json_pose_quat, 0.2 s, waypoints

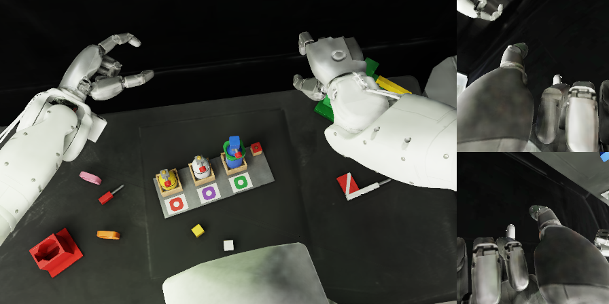R 564 -196 314, 44 6 -90, -84 36 -40, 39, tips -55 -70 201, -51 -118 200, -27 -76 100, -7 -79 93, 14 -82 85. L 635 116 304, 18 -91 -38, 97 23 -8, 66, tips -54 58 198, -53 136 199, -26 77 98, -6 78 94, 16 80 88. Camera 170 25 1028, 32 -6 -94, -18 -98 0
{"right": {"position": [0.564, -0.196, 0.314], "rotation": [0.203, -0.555, 0.799, -0.106], "gripper": 0.039, "thumb": [-0.055, -0.070, 0.201], "index": [-0.051, -0.118, 0.200], "middle": [-0.027, -0.076, 0.100], "ring": [-0.007, -0.079, 0.093], "little": [0.014, -0.082, 0.085]}, "left": {"position": [0.635, 0.116, 0.304], "rotation": [0.413, 0.498, 0.665, -0.372], "gripper": 0.066, "thumb": [-0.054, 0.058, 0.198], "index": [-0.053, 0.136, 0.199], "middle": [-0.026, 0.077, 0.098], "ring": [-0.006, 0.078, 0.094], "little": [0.016, 0.080, 0.088]}}

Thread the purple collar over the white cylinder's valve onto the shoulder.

{"right": {"position": [0.565, -0.196, 0.314], "gripper": 0.042, "thumb": [-0.055, -0.071, 0.201]}, "left": {"position": [0.644, 0.131, 0.323], "rotation": [0.469, 0.395, 0.660, -0.435], "gripper": 0.069, "index": [-0.053, 0.135, 0.199], "middle": [-0.026, 0.077, 0.099]}}
